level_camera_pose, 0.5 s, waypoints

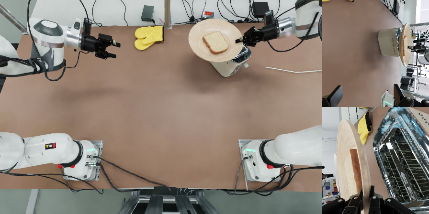R 417 682 614, -86 51 8, 51 86 -6, 12. L -240 632 521, 86 51 6, 50 -86 4, 88. Camera 935, -3 95 32, 100 3 0
R604670403414551508551586494012 L440658380586551506550414504088

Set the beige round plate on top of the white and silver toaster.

R625672408414551507551586495000
